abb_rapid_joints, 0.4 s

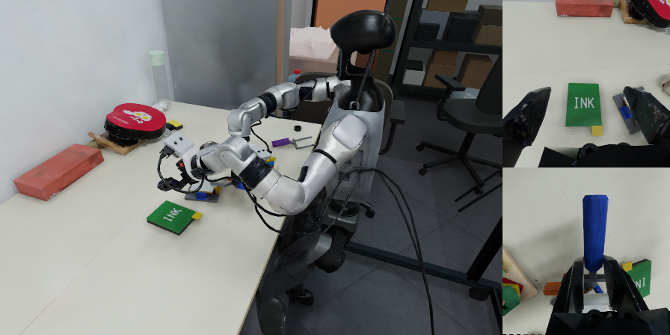R joints -92 -1 75 42 4 -16 66, 259 144 89, -11 35 -93, 27 91 31, 19. L joints -35 63 7 -1 -64 69 1, 387 266 161, 82 -14 -55, -14 -99 4, 82. Camera -16 792 627, 28 -77 -57, -94 -35 0
T_ROB_R: MoveAbsJ [-92.3,-1.1,75.1,41.7,4.1,-15.6,66.1], vmax, fine, tool0;
T_ROB_R: g_MoveTo 19.5;
T_ROB_L: MoveAbsJ [-35.4,62.7,7.0,-0.8,-63.7,69.5,0.9], vmax, fine, tool0;
T_ROB_L: g_MoveTo 82.3;

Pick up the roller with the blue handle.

T_ROB_R: MoveAbsJ [-88.2,-11.6,66.9,36.7,12.2,-11.9,64.0], vmax, fine, tool0;
T_ROB_R: g_MoveTo 0.0;
T_ROB_L: MoveAbsJ [-28.9,61.4,9.4,-4.9,-63.3,65.8,1.5], vmax, fine, tool0;
T_ROB_L: g_MoveTo 42.1;
